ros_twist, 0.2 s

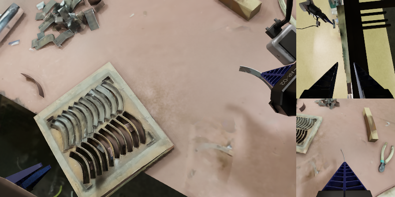R 459 -157 123, 23 67 -70, 95 -33 0, 2. L 125 221 14, 83 -56 -4, 1 8 -100, 45. Camera 203 -162 698, 22 31 -93, 41 -89 -20

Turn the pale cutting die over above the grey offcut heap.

right_twist: {linear: {x: 0.000, y: 0.000, z: 0.000}, angular: {x: 0.00, y: 0.00, z: 0.00}}
right_gripper: {position: 0.000}
left_twist: {linear: {x: 0.005, y: -0.009, z: -0.014}, angular: {x: -0.26, y: 0.01, z: 0.23}}
left_gripper: {position: 0.045}
